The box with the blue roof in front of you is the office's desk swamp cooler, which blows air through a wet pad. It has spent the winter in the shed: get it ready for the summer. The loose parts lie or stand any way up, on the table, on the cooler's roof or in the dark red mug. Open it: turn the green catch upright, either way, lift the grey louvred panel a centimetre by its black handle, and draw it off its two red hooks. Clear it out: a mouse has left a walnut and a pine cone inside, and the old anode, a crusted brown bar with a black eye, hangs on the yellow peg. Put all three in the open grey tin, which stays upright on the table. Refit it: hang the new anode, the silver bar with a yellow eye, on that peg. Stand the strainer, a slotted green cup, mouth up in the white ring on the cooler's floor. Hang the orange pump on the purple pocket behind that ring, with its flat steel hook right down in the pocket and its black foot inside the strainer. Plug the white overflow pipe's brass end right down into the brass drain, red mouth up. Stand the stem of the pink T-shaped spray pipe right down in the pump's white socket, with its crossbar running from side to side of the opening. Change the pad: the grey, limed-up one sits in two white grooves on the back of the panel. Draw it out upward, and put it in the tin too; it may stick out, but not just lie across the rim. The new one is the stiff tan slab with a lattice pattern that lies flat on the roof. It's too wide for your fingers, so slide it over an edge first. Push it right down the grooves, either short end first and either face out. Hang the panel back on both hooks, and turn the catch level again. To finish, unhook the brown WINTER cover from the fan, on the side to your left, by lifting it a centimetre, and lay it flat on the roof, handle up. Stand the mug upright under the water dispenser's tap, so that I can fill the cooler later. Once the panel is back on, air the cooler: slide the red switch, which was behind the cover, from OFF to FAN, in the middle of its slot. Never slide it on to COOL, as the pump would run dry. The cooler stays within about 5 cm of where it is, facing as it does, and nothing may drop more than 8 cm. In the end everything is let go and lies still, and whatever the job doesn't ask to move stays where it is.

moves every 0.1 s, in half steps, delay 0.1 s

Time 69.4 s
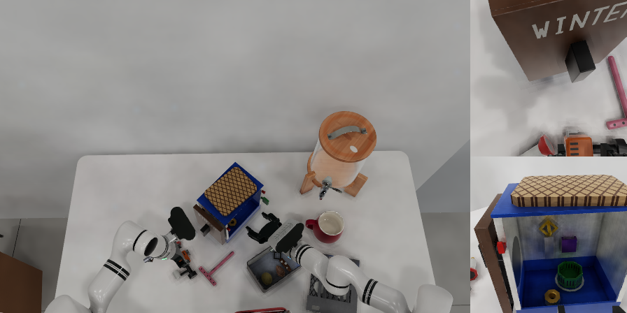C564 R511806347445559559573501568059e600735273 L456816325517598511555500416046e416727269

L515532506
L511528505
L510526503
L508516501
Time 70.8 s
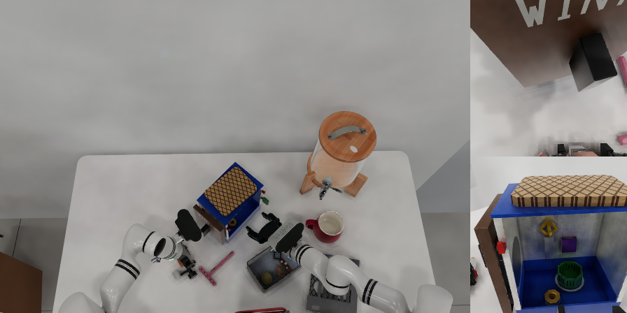C564 R511806348445559559573501568059e600735273 L459822326517598511555500416041e420731270

L502500500500500500465
L502500500500500500465
L500500500500500500465
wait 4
R538486478523486487486 L510464497496484500490
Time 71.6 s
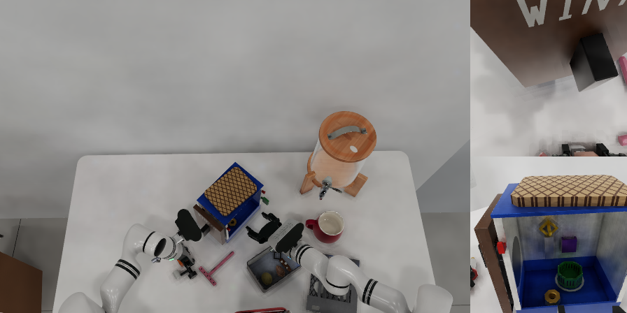C564 R511806348445559559573501568059e601735271 L459822326517598511555500416036e420730271

R575472455546472477486 L519428494492468499490
R595466437557468469491 L546424499490442499490
R593462431564466463500 L564440493488420499490
R565460430566466458500 L588454494489418495490
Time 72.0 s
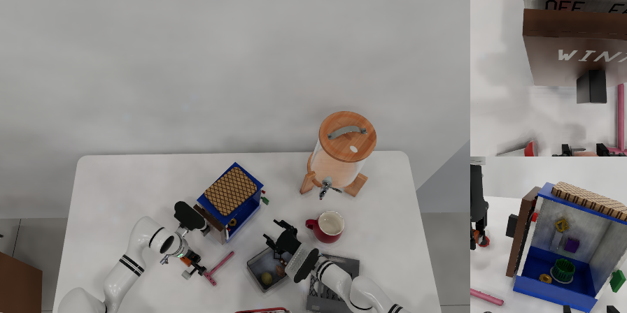C564 R525797337440546566549456575045e608737249 L467809324514599510586493449036e424729274

R547464434565468454500 L590462498489416495490
R516464444565466454500 L589468502490416497490
R505472455565466454500 L589470504489418495490e598510529
R494478466565468456500 L581472507488416497490e596498529
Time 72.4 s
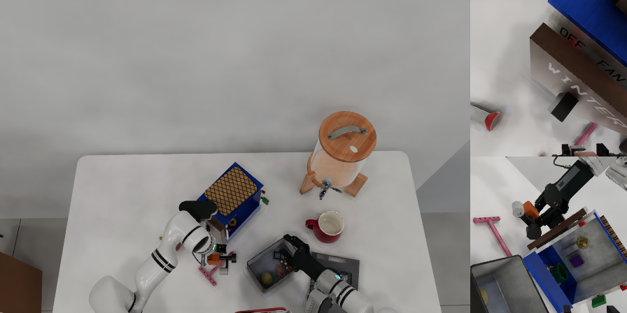C564 R529791326436535569512416553045e604739226 L482803325511599511599489504036e437731280

R491482475565470456500e452516467 L577476507486416498490
R492486485554478466500e470510487 L572474514486418498490
R495490493541484475500 L566476515486416500490
R500496498521492488500 L560476517486416502490
